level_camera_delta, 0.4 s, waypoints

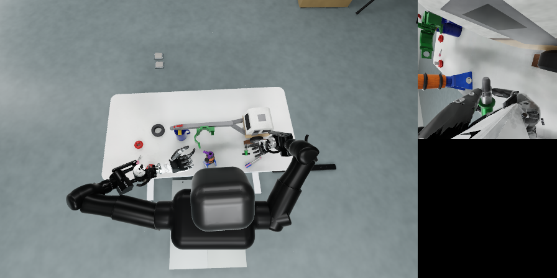R 232 1117 366, -81 57 13, 58 78 25, 13, tips -17 123 197, -18 158 214, -29 117 165, -49 121 160, -70 124 156. L -70 906 290, 62 -45 65, 60 80 -2, 37, tips 19 100 206, 21 168 209, 30 114 158, 51 119 153, 72 125 149. Camera 1207, 1 94 35, 100 -1 0

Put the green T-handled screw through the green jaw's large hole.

R392388514527499546487t500500500i500500500 L508432505470506462498m500500500
